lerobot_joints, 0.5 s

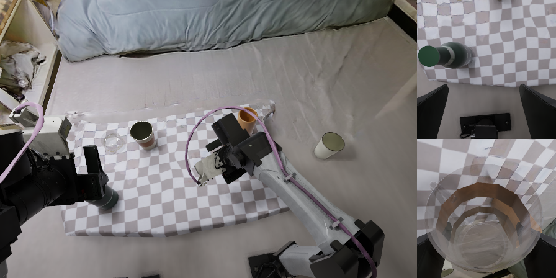R joints 24 87 79 -60 4 -89, 339 -151 128, 37 8 -92, 85 36 38, 78. L joints -6 76 115 -87 -1 -1, 247 226 315, 67 -6 -74, -9 -100 0, 87. Camera 57 -17 755, 48 -8 -87, -16 -99 0
{"right_j1.pos": 24.1, "right_j2.pos": 87.5, "right_j3.pos": 79.2, "right_j4.pos": -59.7, "right_j5.pos": 4.5, "right_j6.pos": -88.7, "right_grip.pos": 89, "left_j1.pos": -6.3, "left_j2.pos": 76.1, "left_j3.pos": 114.7, "left_j4.pos": -86.5, "left_j5.pos": -1.0, "left_j6.pos": -0.7, "left_grip.pos": 100}

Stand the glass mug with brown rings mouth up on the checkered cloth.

{"right_j1.pos": 25.3, "right_j2.pos": 74.0, "right_j3.pos": 62.1, "right_j4.pos": -30.3, "right_j5.pos": -15.4, "right_j6.pos": -54.1, "right_grip.pos": 42, "left_j1.pos": -6.3, "left_j2.pos": 76.1, "left_j3.pos": 114.7, "left_j4.pos": -86.5, "left_j5.pos": -1.0, "left_j6.pos": -0.7, "left_grip.pos": 100}
